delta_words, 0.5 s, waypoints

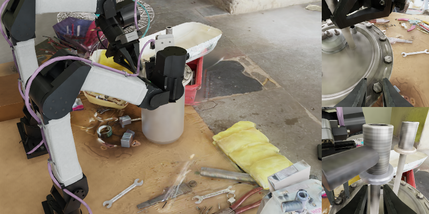R -7 561 1034, -18 5 98, 98 -4 18, 17. L -75 608 1063, 52 55 -65, -79 2 -61, 18. Camera 859, 0 58 82, 100 0 0

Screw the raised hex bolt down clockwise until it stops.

R left 6 down 1 away 2 ccw 1 tipright 1 close 17 L up 14 away 2 tipnear 2 ccw 17 open 2
